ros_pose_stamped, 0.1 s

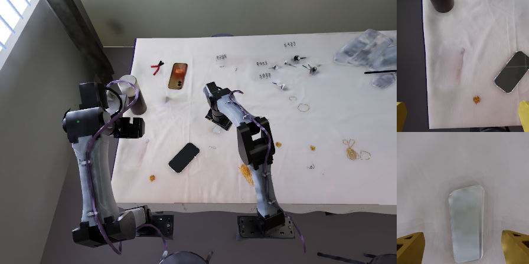R 450 -65 33, 15 -10 -98, -57 -82 -1, 63. L 269 270 311, 45 -1 -89, -3 -100 0, 92. Camera -82 14 950, 46 2 -89, 1 -100 -1
right_pose: {position: {x: 0.4496, y: -0.0652, z: 0.0328}, orientation: {x: 0.950, y: -0.299, z: 0.086, w: 0.024}}
right_gripper: {position: 0.0627}
left_pose: {position: {x: 0.2691, y: 0.2704, z: 0.3111}, orientation: {x: 0.973, y: -0.014, z: 0.232, w: 0.002}}
left_gripper: {position: 0.0923}

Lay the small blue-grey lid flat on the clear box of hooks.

right_pose: {position: {x: 0.4457, y: -0.0686, z: 0.0172}, orientation: {x: 0.953, y: -0.290, z: 0.079, w: 0.029}}
right_gripper: {position: 0.0623}
left_pose: {position: {x: 0.2704, y: 0.2712, z: 0.3121}, orientation: {x: 0.972, y: -0.011, z: 0.235, w: 0.001}}
left_gripper: {position: 0.0930}
